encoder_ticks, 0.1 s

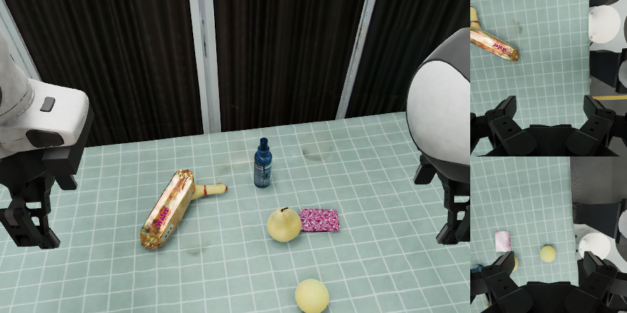R joints 0 -42 1 -153 0 111 46, 329 -244 326, 1 -1 -100, -100 -1 -1, 85. L joints 0 -41 0 -153 -1 113 44, 331 250 320, 1 -2 -100, -100 -4 -1, 85. Camera 36 5 755, 67 2 -74, 0 -100 -2
2053,1575,2057,309,2049,3316,2568,85,2048,1581,2053,303,2037,3330,2547,85

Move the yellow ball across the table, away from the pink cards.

2053,1575,2057,309,2049,3316,2568,85,2046,1600,2041,308,2039,3342,2524,85
